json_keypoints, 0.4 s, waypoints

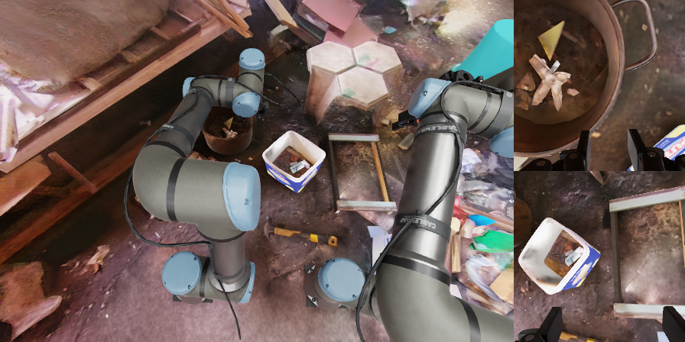R 377 -398 412, 26 31 -91, -2 -94 -33, 87. L 581 56 196, 12 1 -99, 23 -97 2, 36. Camera -106 18 1016, 49 1 -87, 4 -100 1
{"right": {"points": [345.7, -436.2, 521.7, 378.4, -347.9, 430.0, 376.1, -449.0, 394.5]}, "left": {"points": [567.4, 54.4, 314.8, 587.7, 28.1, 196.1, 574.7, 83.0, 195.1]}}

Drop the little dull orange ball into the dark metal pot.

{"left": {"points": [465.0, -90.2, 310.8, 497.1, -116.2, 194.6, 490.3, -59.8, 194.0]}}
